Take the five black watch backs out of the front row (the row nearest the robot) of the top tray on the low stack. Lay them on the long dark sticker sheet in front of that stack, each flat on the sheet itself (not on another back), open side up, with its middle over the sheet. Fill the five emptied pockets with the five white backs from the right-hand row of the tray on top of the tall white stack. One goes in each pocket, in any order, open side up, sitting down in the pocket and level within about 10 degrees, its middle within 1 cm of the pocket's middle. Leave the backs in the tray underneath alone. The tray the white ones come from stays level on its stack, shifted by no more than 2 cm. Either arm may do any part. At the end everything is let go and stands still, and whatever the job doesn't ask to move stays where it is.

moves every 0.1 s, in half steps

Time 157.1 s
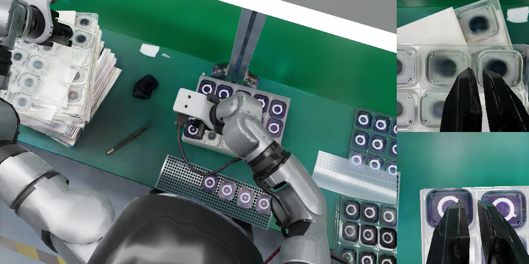C577 R496666294453587513528501596011e539620249 L435636331513591538595500468008e429592274

R503512497 L506508503
R503512497 L506508503
R503512497 L506508503e500494497
R503514497 L506506503e500492497
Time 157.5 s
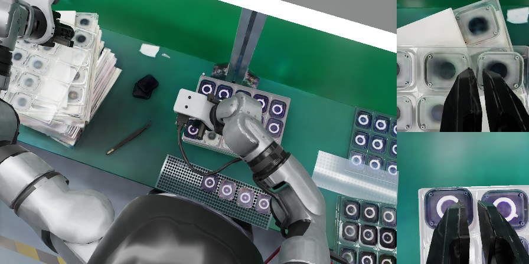C577 R496667294453587513528501596011e539621249 L435637332514591539595500467008e429592274

R503514497 L503510500
R503512497 L498512496
R503512497 L501506499
R503510497 L500504500
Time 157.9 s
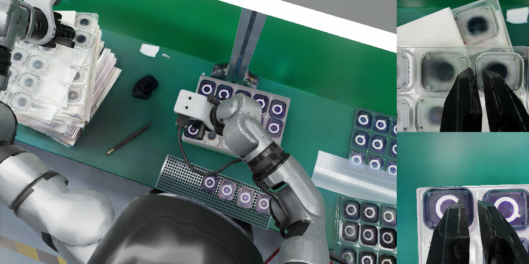C577 R496668294453587513528501596011e539621249 L435638331514591539595500468008e429591274

R501508499 L500504500
R503508497 L500504500
R503508497
R503506497
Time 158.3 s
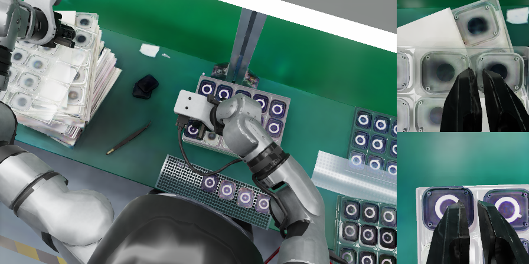C577 R496668294453587513528501596011e539621249 L435638332514591539595500468008e429591274

R501506499
R501506499
R501506499
R501504499
R503504497
R503504497
R501504499
R501504499
R501504499
R503504500
R503504503
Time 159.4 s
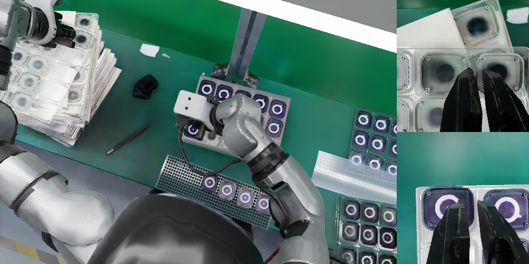C577 R496668294453587513527500596011e539621249 L435638332514591539594500467008e429591274

R503504503499500499490 L500500500500500500493
R503504503499502499490 L501500499500500500493
R501504496
R501504496
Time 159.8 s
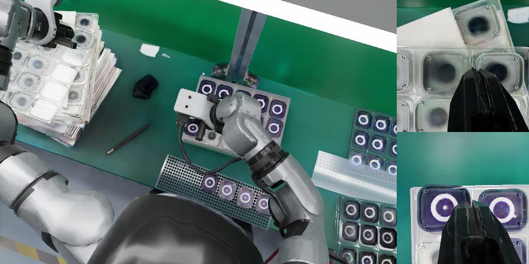C577 R496668295454588514527499596002e539621249 L435638332513591539595500467001e429591274

R500504494
R500504494
R501498496 L500492500
R501492496 L500486500
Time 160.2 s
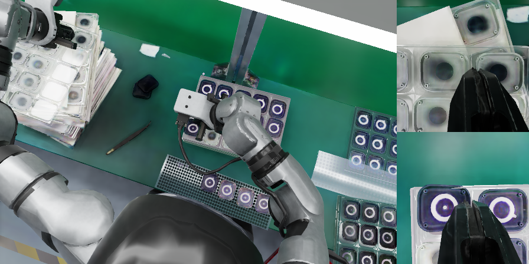C577 R496668295454588514528499596002e539621249 L435638331514591538595500468001e429591274

R501484496 L499480501
R498476496 L497476503
R496468502 L496474504
R497464503 L497474503
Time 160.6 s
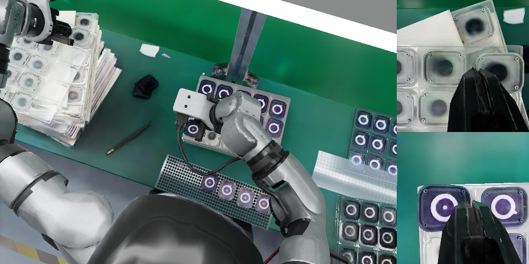C577 R497666294455589513528500596002e539620250 L435634331514591538595499467001e429590274

R497470500 L503478500503514503500
R496476499502498504500 L510484496503528503500
R494482494 L514488494504538501500
R494484494 L517490494504540501500
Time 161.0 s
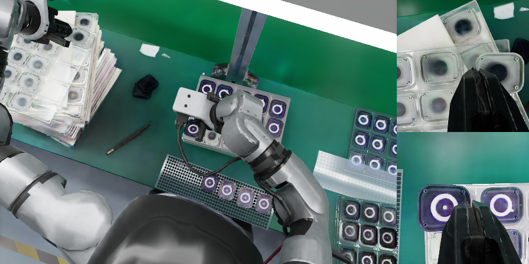C577 R497663293455588513528500596002e540619250 L437632330520591536589499454001e428589273

R496486493 L522494491504530501500
R496490490 L527496490504520501500
R497492489500498503500 L532498487504514498500
R497492489 L535496486504514498500
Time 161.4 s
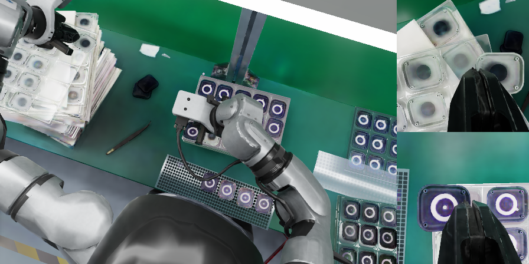C577 R496663292455588513527500596002e541620249 L441633327523591533583499444001e427588271

R497492489 L535494486504512498500
R497494489 L537494488504512498500
R497494489 L535494486506512497500
R497494492 L527494492506510497500
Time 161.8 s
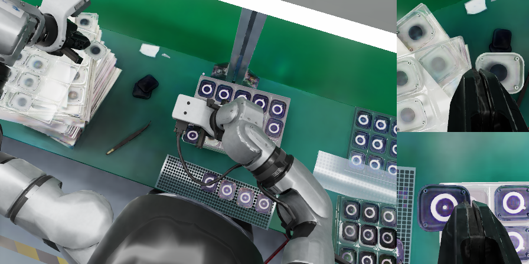C577 R496663290454588512527501596002e542620248 L446633323525591532579499439001e426588269

R497494492 L527496492506510497500
R497494492 L531498494506510497500
R497496489 L532500489503512497500
R497496489 L534500491504512496500
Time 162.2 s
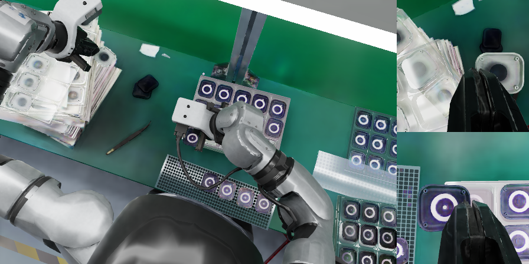C577 R496663288454588512527501596002e542621247 L451634321527591530575499434002e426588268

R497496489 L532500489506512497500
R498494490 L535500489506512497500
R498494490 L535500489506512497500
R498496493 L527498495506508497500
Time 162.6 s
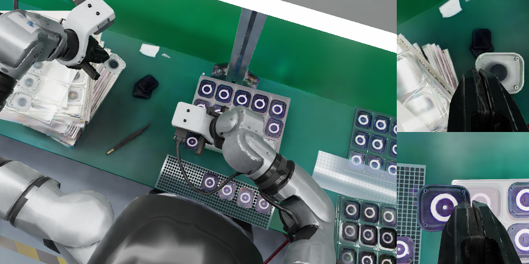C577 R496663286454588512527501596002e543622246 L455636318529591528571499429002e425587268

R498496490 L528500494504508496500
R498496490501498501500 L528500494506508497500
R498496490 L531502491506510497500
R498496490 L532504489504512496500
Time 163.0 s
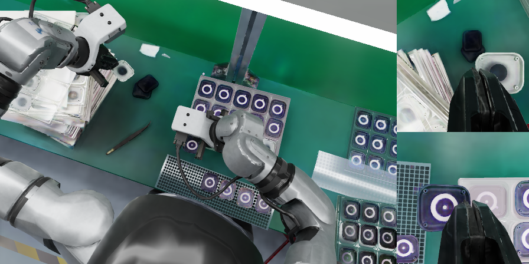C577 R496663284454588512526501597002e544623246 L459638315531591527567499426002e425588268

R497498489 L532504489504512496500
R498498490 L532506489506512497500
R498496490 L532506489506510497500
R500496494 L525504494503508497500
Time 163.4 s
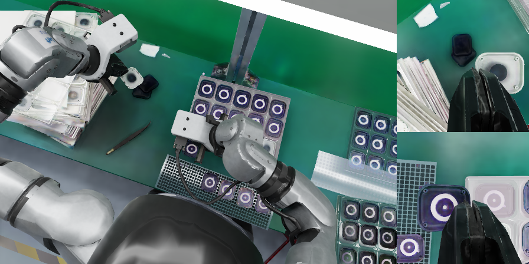C577 R496664282454588511526501597002e544623245 L463639313533591526563500422002e425588268

R498496493 L525506494503508497500
R500498492 L530508492503510497500
R498498490 L532510489503510497500
R500498492501498501500 L535510489503512497500
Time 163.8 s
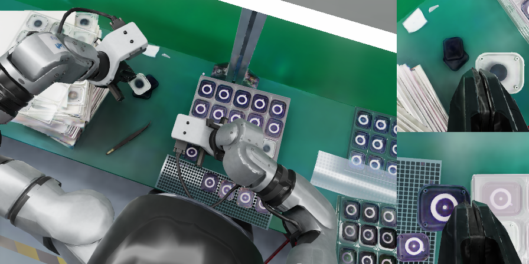C577 R496664281454588511526502597002e545624244 L467642311534591524559499419002e426588269

R500498492 L532512489503512497500
R500498492 L532512489503512497500
R500500492 L532512489503510494500
R500498494 L527508492503508494500
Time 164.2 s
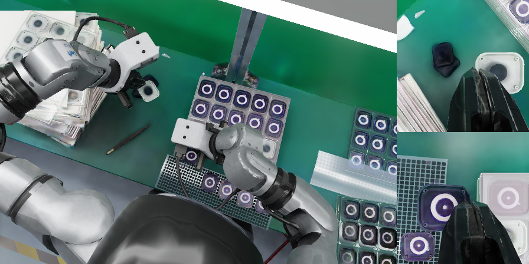C577 R496665278453588511525502597002e545625243 L472645308537590522553499415002e426590270

R500498494 L527508492503508497500
R500498494 L530510492503510497500
R501500493 L531512488503510497500
R501502493 L531512488503510497500
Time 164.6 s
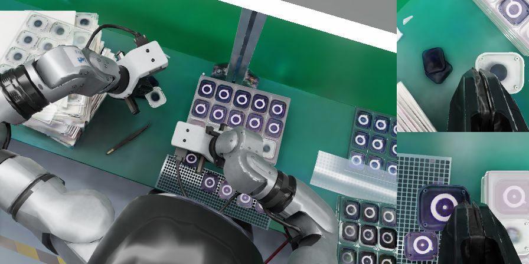C577 R496665277453588511525502597002e546626242 L476647306538590520549499413002e427591272

R500502492 L534512488501512496500
R500500492 L534514488501512496500
R500500492503498500500 L529514489503510497500
R500498494 L524508495506508497500
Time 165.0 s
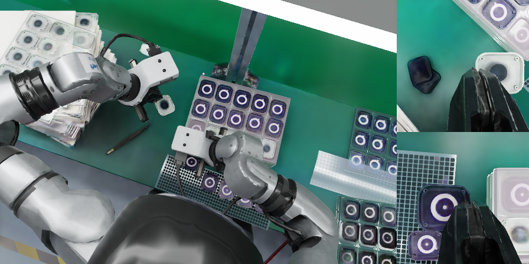C577 R496666275453588511525502597002e546627240 L480650303540590517543498410002e428593273

R500500494 L524508495504508496500
R500500494 L525512494504510496500
R501502493 L530514492503510497500e510526513
R500502492 L531514491504510498500e512528514
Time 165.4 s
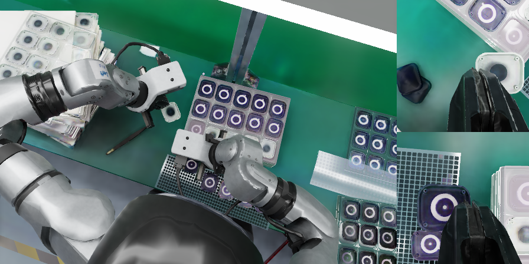C577 R496667274453588511525501597002e546627240 L483654300541590514539497408002e429596275

R500504492 L532508495506510497500
R498502493 L533504501510510496500
R500502494 L528508497507510496500
R500500494 L525506497504510496500
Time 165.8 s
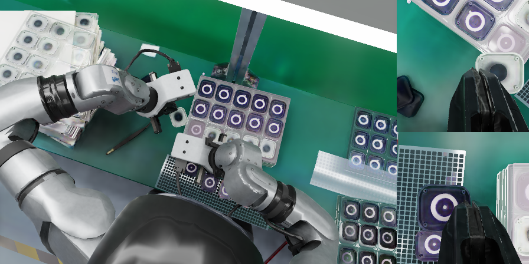C577 R495668272453588511525501597002e546628238 L487656298542590513534498406002e431599277

R500502494501498501500 L523508497504520496500
R500502494 L523508497503528497500
L517504502504522496500
R500500497 L517502500504522496500
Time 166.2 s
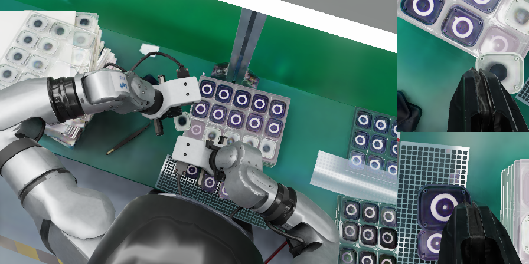C577 R496669271453588510525502597002e547629237 L490659297544590507521498402002e433601278

R498500496 L518502501504524496500
R498500496501496501500 L517504500504526496500
R497500497 L518502501504524496500
R497500497 L516500504504522496500
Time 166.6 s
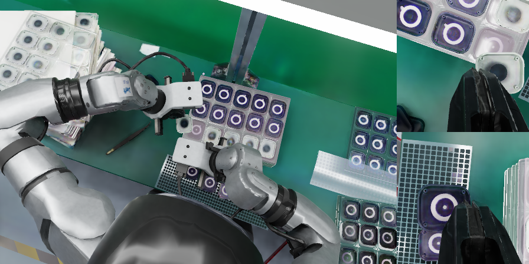C577 R496669271453588510523501597002e547629237 L492660296545589501508498400002e434602279

R500502497 L516500501504522496500
L516500501504520496500
R500500497 L516500501504518496500
R499500499 L517498502504518496500
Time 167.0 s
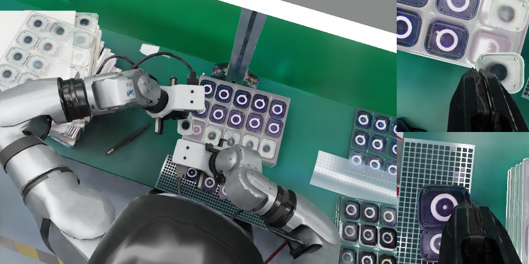C577 R496670270453588510523502597002e547629236 L493662295546589497497498400002e435603279

L517498502504518496500
R499500499 L517498502504518496500
L516498501503518497500
R500500497 L514498503504518496500
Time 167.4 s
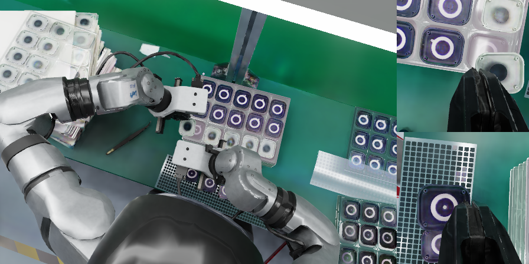C577 R496671270453588510523502597002e547629236 L494663294546589492488498401002e436604280

R500500497503498500500 L514498503504518496500
L516498501504518496500
R499500499 L516500498501518496500
R499500499 L516498501501518496500
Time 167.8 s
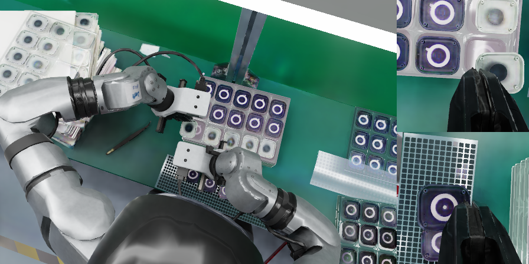C577 R496671269454588510523501597002e548630235 L496664294546588488479497402002e437604281

L511496503503512497500
L510494504504508496500
L510492504504504496500
L510492504504504496500
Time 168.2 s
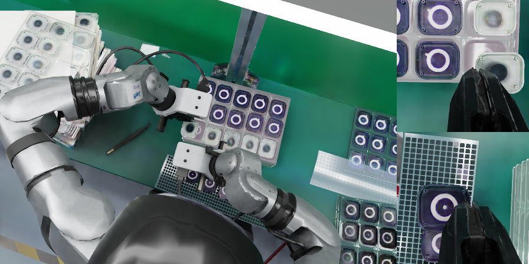C577 R496671269454588510523501597002e547630235 L496664294546588486476498403001e437605281

L507494504
L506494503
L506496500
L504496501
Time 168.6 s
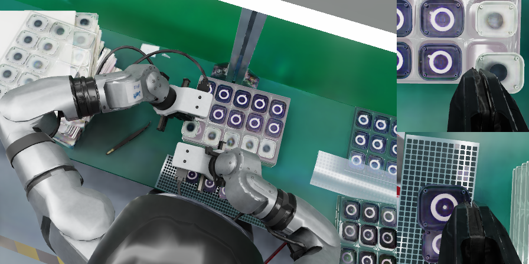C577 R496671269453588510522501597002e548630235 L497663294546588487475499403002e438605281

L503498500
hold
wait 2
R500512500 L506508500
R500524500 L510518498
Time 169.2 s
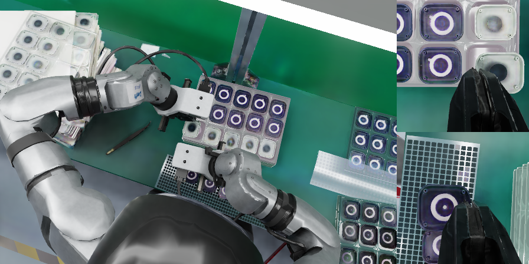C577 R495672269453587510522501597002e547630235 L498663294547587486474499404002e438605281

R501530501 L510524501
R503528500 L500524503
R501526499 L499522504
R500520497 L497518503
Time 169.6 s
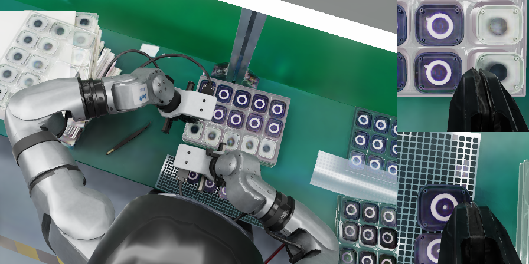C577 R496676269453588511523500597002e547631233 L499666294547587486474499404002e439607282

R501516499 L497516503
R499508499 L496510502
R499506499 L496506502
R497504497499498499514 L497504500499500501514
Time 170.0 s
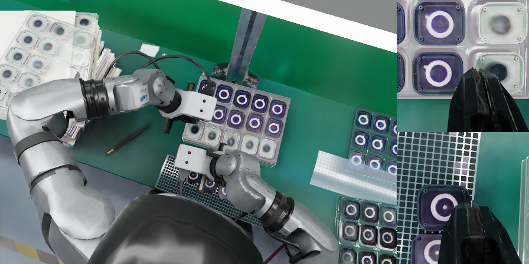C577 R496677269453588511523500597002e547631233 L499668294547587487474499404002e440608282

R497504497497498500510 L497504500499500501508
R497502497499498501506 L497504500
hold
hold
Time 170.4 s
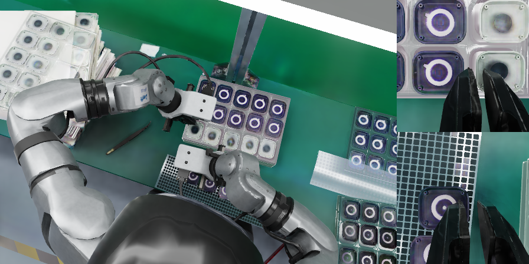C577 R496677269453588511522500597011e547631233 L499668294547587487474499403008e440608282

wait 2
R501496499 L500494500
R501490499 L500488500
R501482499 L500480500
R499474499 L500474500
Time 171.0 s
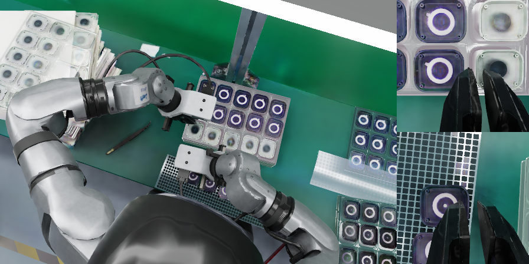C577 R496676269454588511522500597011e547631233 L499667294546588487474499404008e440607282

R499472501 L500470500
R499472501 L501470499
R507472498503500514500 L501470499
R514470497508500530500 L503470500
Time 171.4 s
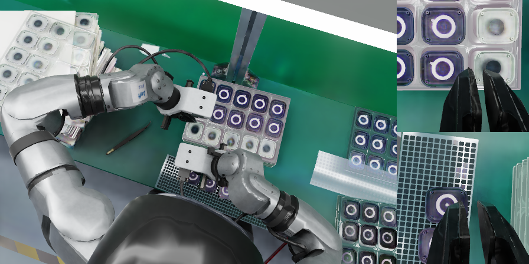C577 R497672269450586511523501597011e549630233 L499663294546588487474499404008e439605282

R511474497508500530500 L501476501
R506470500506498517540 L501474501500498500540
R508470500503498503540 L501468501500498500540
R518472495500498494539 L503462500499500499540
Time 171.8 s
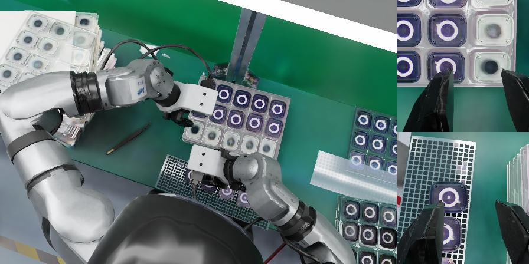C577 R500668268444582513522500597049e553629228 L499658294546588487474499403046e439603282

R522472494498500493520 L501462499499500499529
R524472492497500492508 L501462499500500497516
R524474492497500492500 L500462500501498499506
R524474492497500492500 L500462500
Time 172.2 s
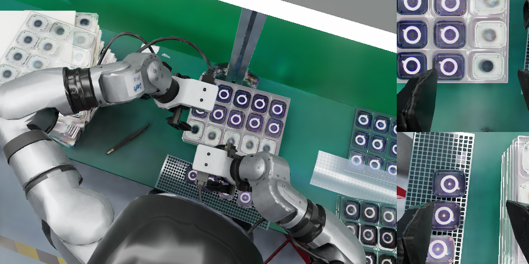C577 R504664267448585512522500598062e556626230 L499653294546588487474500403067e438600282

R525476494497500492500 L501462499
R518480495498500493500 L501470499
R518480495503502511514 L500474500499500499513e499500499
R520476494506502528514 L500474500499500499513e499500499
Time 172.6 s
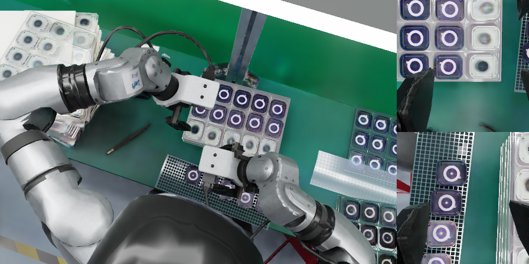C577 R508661265448585511523501597071e559624228 L499648294546588486474498403076e438598282

R517476500508500530508 L502476504501500499508
R511470505512498534505 L503476503
R517470505512500537505 L502474504
R518476504509500531500 L500478503
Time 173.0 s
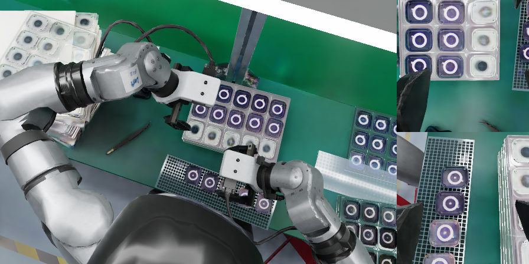C577 R510658265433573514523502597079e562625218 L499645294546588487474499403079e438598282

R509478508509498517500 L500486503
R502488507504500507500 L500492500
R501496501 L501492501
L501492501
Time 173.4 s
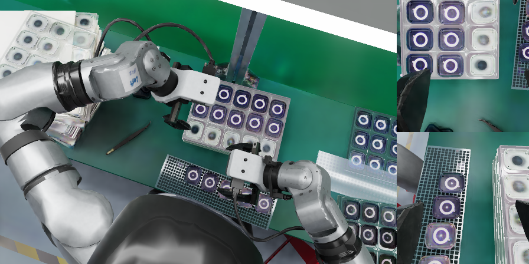C577 R511656265429569516522500598079e562625216 L499644294546588487474499403079e438597282

L501494501
L501496501
hold
hold
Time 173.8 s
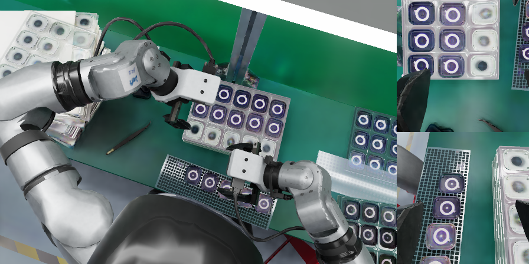C577 R511656266429569516522500598079e562625216 L499643294546588487474499403079e438597282

hold
hold
hold
hold
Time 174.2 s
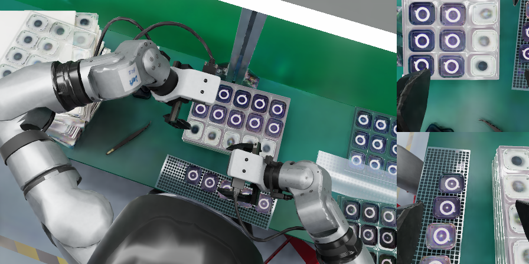C577 R511656265429569516522500597079e562625216 L499643294546588487474499403079e438597282

hold
hold
hold
hold
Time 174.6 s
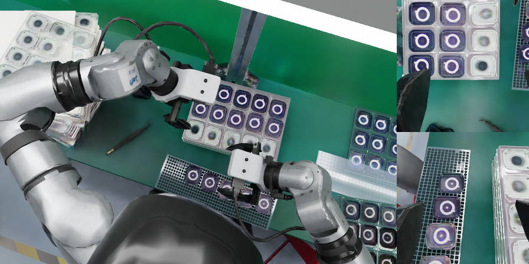C577 R511656265429569516522500597079e562625216 L499643294546588487474499403079e438597282

hold
hold
hold
hold
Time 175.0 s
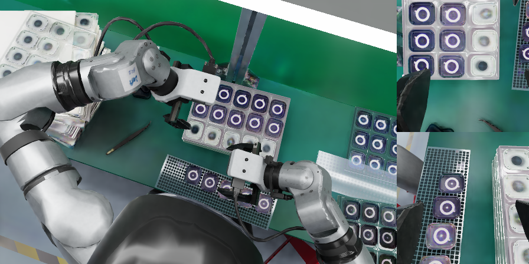C577 R511656265429569516522500597079e562625216 L499643294546588487474499403079e438597282

done
